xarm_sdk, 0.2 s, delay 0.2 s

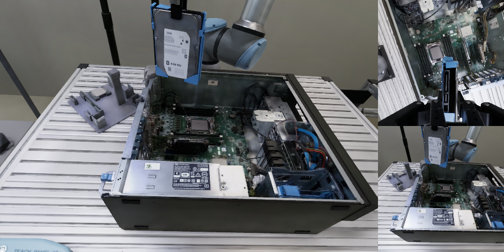R 343 -115 362, -2 -2 -100, 94 -34 -1, 24. Camera 770 -110 476, -70 6 -71, 2 100 6
arm.set_servo_cartesian([342.7, -115.0, 361.8, -179.3, 1.2, 70.1])
arm.set_gripper_position(232)

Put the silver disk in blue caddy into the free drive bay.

arm.set_servo_cartesian([453.1, -5.1, 361.7, -179.4, 0.6, 78.4])
arm.set_gripper_position(1)
